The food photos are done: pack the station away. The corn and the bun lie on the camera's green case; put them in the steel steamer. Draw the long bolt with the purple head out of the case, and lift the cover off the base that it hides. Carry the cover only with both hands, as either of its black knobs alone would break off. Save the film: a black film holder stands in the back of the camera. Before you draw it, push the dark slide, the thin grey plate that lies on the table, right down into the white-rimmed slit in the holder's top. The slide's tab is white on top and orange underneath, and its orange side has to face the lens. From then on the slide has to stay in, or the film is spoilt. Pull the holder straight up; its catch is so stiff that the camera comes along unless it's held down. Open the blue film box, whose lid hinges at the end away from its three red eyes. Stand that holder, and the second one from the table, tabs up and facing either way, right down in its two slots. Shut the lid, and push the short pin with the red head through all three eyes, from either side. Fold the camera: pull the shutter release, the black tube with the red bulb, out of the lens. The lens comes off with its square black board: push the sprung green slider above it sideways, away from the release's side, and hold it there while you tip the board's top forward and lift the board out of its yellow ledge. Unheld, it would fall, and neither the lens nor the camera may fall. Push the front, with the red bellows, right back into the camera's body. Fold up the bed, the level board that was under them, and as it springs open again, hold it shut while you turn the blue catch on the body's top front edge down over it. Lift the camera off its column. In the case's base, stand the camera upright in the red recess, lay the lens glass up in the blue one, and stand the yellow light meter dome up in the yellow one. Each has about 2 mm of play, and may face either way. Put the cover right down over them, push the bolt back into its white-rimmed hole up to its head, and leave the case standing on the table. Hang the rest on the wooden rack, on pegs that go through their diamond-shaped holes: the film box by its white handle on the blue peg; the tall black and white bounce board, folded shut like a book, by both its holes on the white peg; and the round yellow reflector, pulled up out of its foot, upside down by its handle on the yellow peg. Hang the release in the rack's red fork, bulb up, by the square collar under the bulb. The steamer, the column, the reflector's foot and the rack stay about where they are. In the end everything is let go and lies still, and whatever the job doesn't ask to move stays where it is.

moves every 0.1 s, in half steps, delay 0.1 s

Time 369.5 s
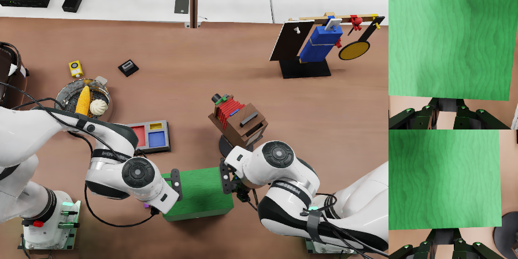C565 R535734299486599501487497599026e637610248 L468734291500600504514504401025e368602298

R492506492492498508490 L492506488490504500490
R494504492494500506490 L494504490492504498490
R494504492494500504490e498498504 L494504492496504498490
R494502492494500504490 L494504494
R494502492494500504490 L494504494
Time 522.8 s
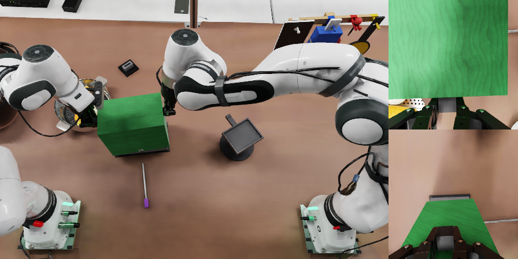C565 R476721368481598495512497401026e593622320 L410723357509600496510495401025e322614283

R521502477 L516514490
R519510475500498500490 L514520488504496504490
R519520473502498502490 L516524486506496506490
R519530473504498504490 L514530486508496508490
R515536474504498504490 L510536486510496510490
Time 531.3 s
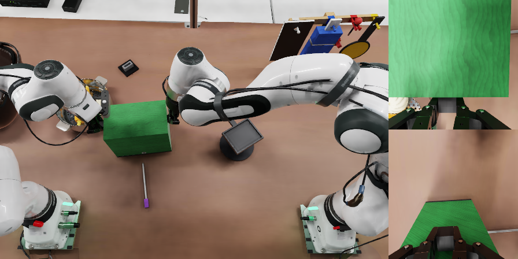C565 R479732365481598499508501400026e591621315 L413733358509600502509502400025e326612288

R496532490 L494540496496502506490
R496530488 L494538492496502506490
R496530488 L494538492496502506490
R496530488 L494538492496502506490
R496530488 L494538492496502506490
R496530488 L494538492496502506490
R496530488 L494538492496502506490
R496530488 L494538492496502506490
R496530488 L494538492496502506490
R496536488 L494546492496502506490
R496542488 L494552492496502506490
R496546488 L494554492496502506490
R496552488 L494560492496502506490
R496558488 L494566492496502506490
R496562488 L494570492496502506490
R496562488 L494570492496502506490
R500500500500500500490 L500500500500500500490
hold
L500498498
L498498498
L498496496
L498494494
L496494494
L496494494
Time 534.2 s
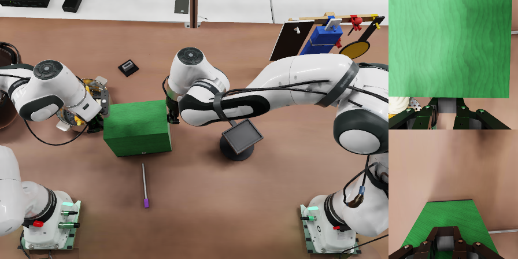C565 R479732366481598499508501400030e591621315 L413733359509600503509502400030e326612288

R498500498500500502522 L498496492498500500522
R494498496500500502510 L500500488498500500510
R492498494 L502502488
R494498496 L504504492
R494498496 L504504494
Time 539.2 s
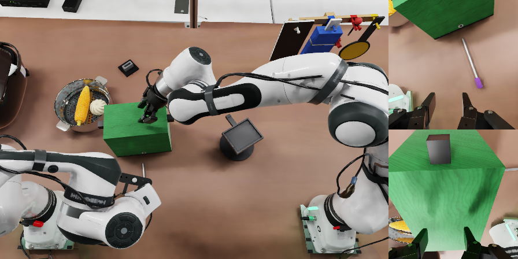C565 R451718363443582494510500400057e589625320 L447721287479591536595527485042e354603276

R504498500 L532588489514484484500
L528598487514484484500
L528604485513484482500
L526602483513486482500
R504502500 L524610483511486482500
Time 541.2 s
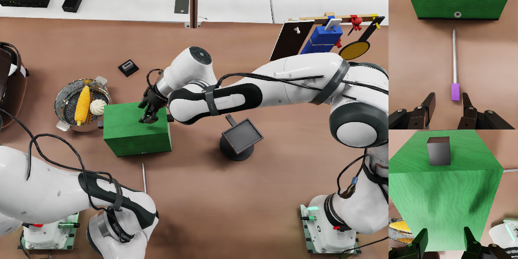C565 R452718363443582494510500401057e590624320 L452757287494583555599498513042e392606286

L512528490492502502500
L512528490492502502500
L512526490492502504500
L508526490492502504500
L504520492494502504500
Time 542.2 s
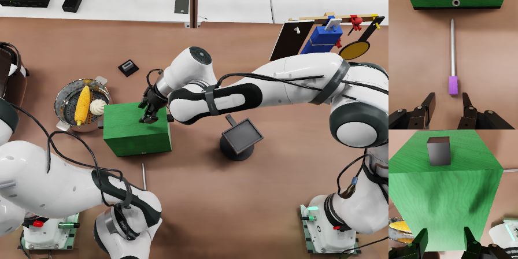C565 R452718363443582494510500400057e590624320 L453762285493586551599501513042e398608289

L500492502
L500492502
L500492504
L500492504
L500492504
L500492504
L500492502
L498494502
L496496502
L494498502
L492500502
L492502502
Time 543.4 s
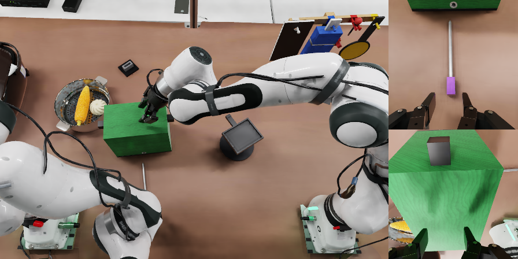C565 R451718363443582494510500400057e590624320 L454761285494585552599500512042e397607288

L494502500
hold
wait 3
R498514500 L500514508500496500500
R498526500 L500528516502492500500
R498532500 L501540524502492500500
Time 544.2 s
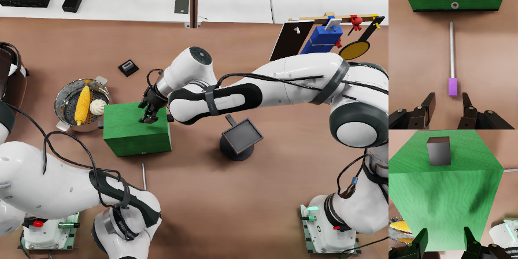C565 R452718363443582495510500400057e590624320 L453761286494585552599500512042e397607288

R496534500500498500500 L499554530500492500500
R494532500 L495566526498492502500
R492528502 L493574520496492502500
R492520502 L494570512496492502500
R492512502 L496562506496492502500e560532514
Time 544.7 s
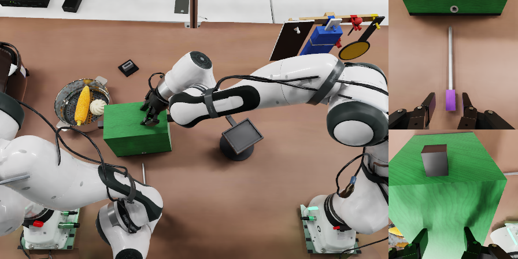C565 R452723363443582494509499400057e589625321 L453766292494584554599499513042e401609291

R498524498500494498500 L502548498496494502500e548526505
R504538496500494496500 L508534496
R508550494498494494500 L510526492
R512560492498492494500 L512522492
R514568490498492492500 L510522494
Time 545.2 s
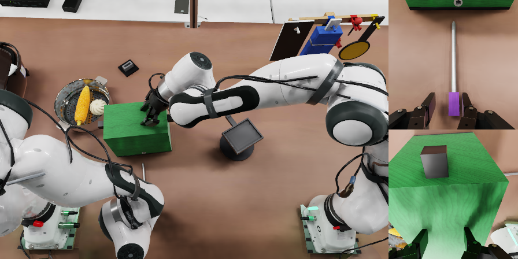C565 R452723363443582494509499400057e589626321 L452770293492585552599501514042e404611292

R514568490496492492500 L510522496
R516574488496492492500 L508522496
R518580487496492490500 L504522494e524512489
R520584487496492490500 L500516496e516508488
R522590485494492488500 L500508496
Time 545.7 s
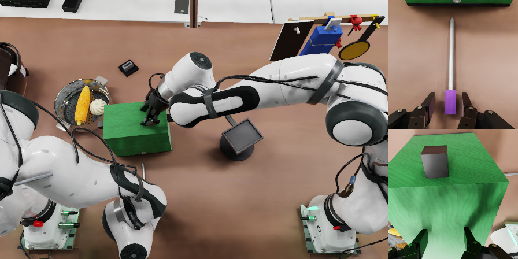C565 R452723363443582494509499400057e589626321 L453772293492585552599501515042e407612292

R524596485494492488500 L500498496
R526598483494492488500 L500494498
R526598483494492488500 L500492502500498498460
R526598483494492488500 L498492504500498498460
R526598483494492488500 L498492504500500498460
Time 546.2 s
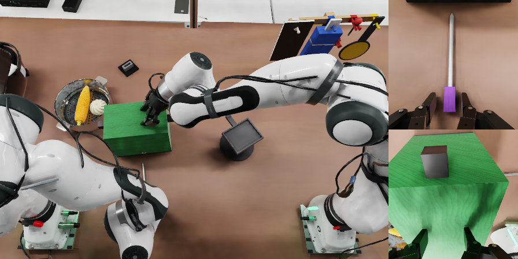C565 R452723363443582494509499400057e589626321 L453773292492585552599500515032e409613290

R526598483494492488500 L494488504500500500475
R526598483494492488500 L494488504500500500483
R526598483494492488500 L494488504500500500484
R526598483494492488500 L494488504500500500484
R526598483494492488500 L494488504
R526598483494492488500 L494488504
R526598483494492488500 L494488502
R526598483494492488500 L492490502
R526598483494492488500 L490494502
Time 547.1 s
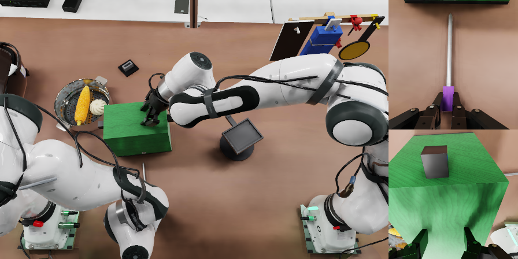C565 R452723363443582494509499400057e589626321 L454773292492585552599499515016e408613290

R526598483494492488500 L490496500
R526598483494492488500 L494498498
R526598483494492488500
R526598483494492488500
R526598483494492488500
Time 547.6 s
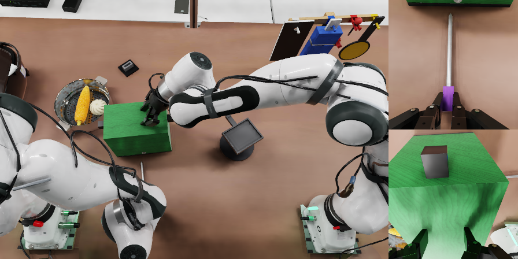C565 R452723363443582494509499400057e589626321 L453772293492585552599500516016e406612290

R526598483494492488500
R526598483494492488500
R526598483494492488500 L502490498500500504490
R526598483494492488500 L502480498498502510490
R526598483494492488500 L504478500499504520490
R526598483494492488500 L508478506499506528490
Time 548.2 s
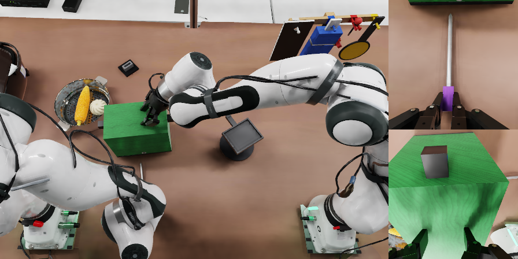C565 R452723363443582494509499400057e589626321 L452771292489585551599504515016e406612290

R526598483494492488500 L512484510499506534490
R526598483494492488500 L512492510499506538490
R526598483494492488500 L510502514499504532490
R526598483494492488500 L508512514499502524490
R526598483494492488500 L504522514499500518490
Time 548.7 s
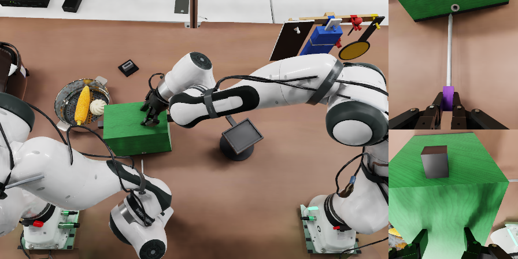C565 R452723363443582494509499400057e589626321 L452766294476583550597522510016e405611290

R526598483494492488500 L502524514500498516490
R526598483494492488500 L502522516500498516490
R526598483494492488500 L504520514500498514490
R526598483494492488500 L506518510500498510490
R526598483494492488500 L506518506500498508490
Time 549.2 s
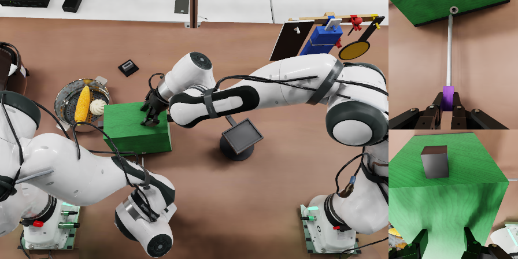C565 R452723363443582494509499400057e589626321 L452767296472582550596528508016e407613292

R526598483494492488500 L506516504502498506490
R526598483494492488500 L506516502502496506490
R526598483494492488500 L506516502502496506490
R526598483494492488500 L506516502502496506490
R526598483494492488500 L506516500500498506490
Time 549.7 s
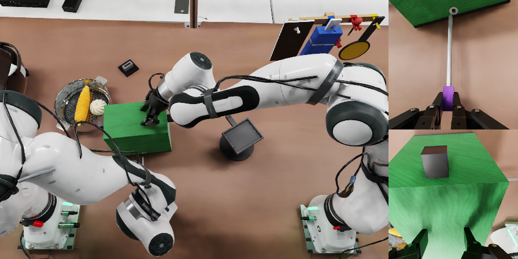C565 R452723363443582494509499400057e589626321 L452767297471581550595529508016e408613292

R526598483494492488500 L504516500
R526598483494492488500 L502510500
R526598483494492488500
R526598483494492488500
R526598483494492488500 L500492502
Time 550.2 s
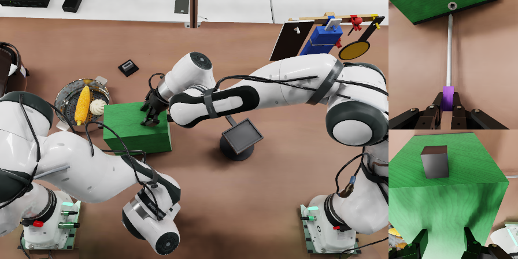C565 R452723363443582494509499400057e589626321 L452770297467581549594532510016e412616294

R526598483494492488500 L500492502
R526598483494492488500 L500492504
R526598483494492488500 L500494506
R526598483494492488500 L500494506
R526598483494492488500 L500494506
R526598483494492488500 L500494506
R526598483494492488500 L500494506
R526598483494492488500 L500494506
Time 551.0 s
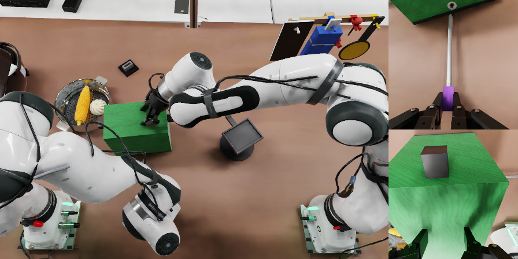C565 R452723363443582494509499400057e589626321 L453769296468581549594532509016e412616294

R526598483494492488500 L498496504
R526598483494492488500 L496498504
R526598483494492488500 L496500502
R526598483494492488500
R526598483494492488500
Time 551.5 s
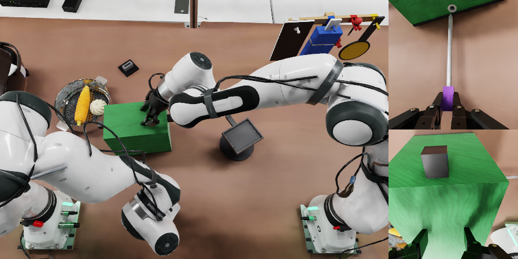C565 R452723363443582494509499400057e589626321 L453769297468581550594532509016e411615294

R526598483494492488500
R526598483494492488500
R526598483494492488500
R526598483494492488500 L502502504
R526598483494492488500 L502504510500500498490
R526598483494492488500 L502504510
R526598483494492488500 L500504514
R526598483494492488500 L500504516
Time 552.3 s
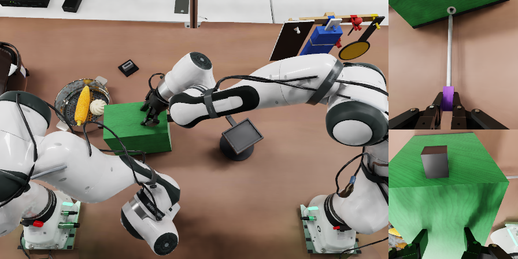C565 R452723363443582494509499400057e589626321 L453769298469580551595532509016e411615294

R526598483494492488500 L500504516
R526598483494492488500 L500504512
R526598483494492488500 L500504506
R526598483494492488500 L502504502
R526598483494492488500 L502504500
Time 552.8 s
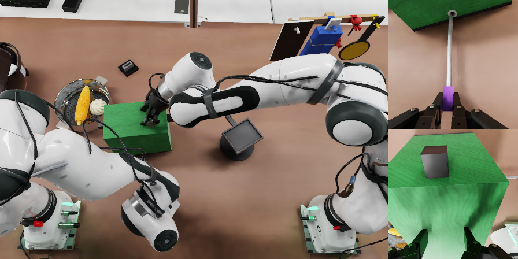C565 R452723363443582494509499400057e589626321 L452769300468580551594531509016e411615294

R526598483494492488500 L502504500
R526598483494492488500
R526598483494492488500
R526598483494492488500
R526598483494492488500
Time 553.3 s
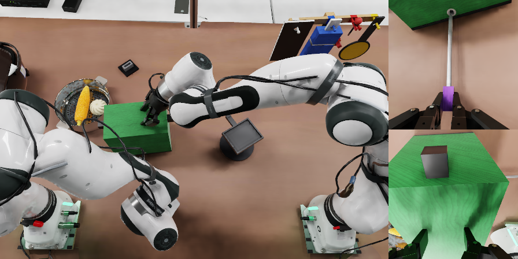C565 R452723363443582494509499400057e589626321 L452769300469581550595531509016e411615294

R526598483494492488500
R526598483494492488500
R526598483494492488500 L502500502
R526598483494492488500 L502502502
R526598483494492488500
R526598483494492488500
R526598483494492488500
R526598483494492488500
R526598483494492488500
R526598483494492488500
R526598483494492488500
R526598483494492488500
R526598483494492488500 L502502504
R526598483494492488500 L500502508
R526598483494492488500 L500502512
R526598483494492488500 L498502514
R526598483494492488500 L498502516
R526598483494492488500 L497502518
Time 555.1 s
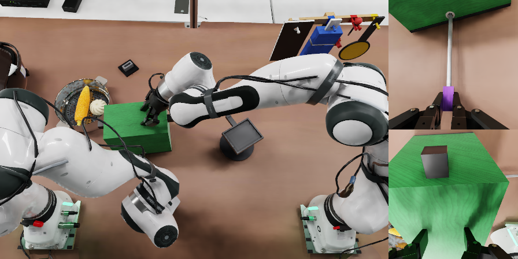C565 R452723363443582494509499400057e589626321 L453769302469581550595531509016e411615295

R526598483494492488500 L496500514
R526598483494492488500 L496500508
R526598483494492488500 L498500504
R526598483494492488500
R526598483494492488500
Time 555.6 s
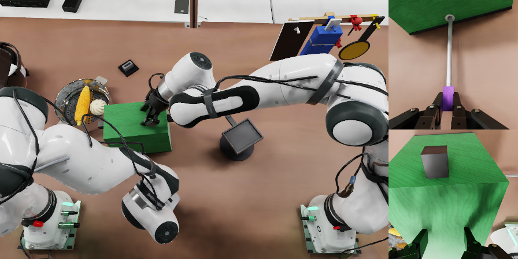C565 R452723363443582494509499400057e589626321 L453769304469581550595531509016e411615296

R526598483494492488500
R526598483494492488500
R526598483494492488500
R526598483494492488500
R526598483494492488500
R526598483494492488500 L498498506
R526598483494492488500 L496498512502500498490
R526598483494492488500 L497498522
R526598483494492488500 L495498530
R526598483494492488500 L495496538
R526598483494492488500 L495496542
R526598483494492488500 L495496546
